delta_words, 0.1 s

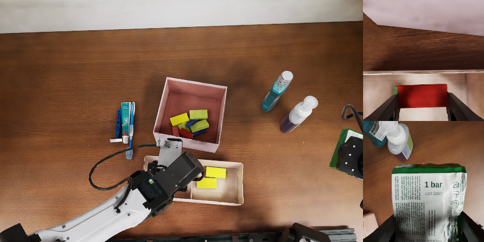R 349 519 134, 18 89 43, 92 0 -39, 49. L -34 730 150, 7 88 46, 100 -3 -9, 42. Camera 794, -1 93 37, 100 1 0

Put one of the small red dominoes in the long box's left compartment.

R right 0 tipaway 0 close 13 L left 10 down 37 near 1 tipnear 2 ccw 1 tipleft 3 close 13
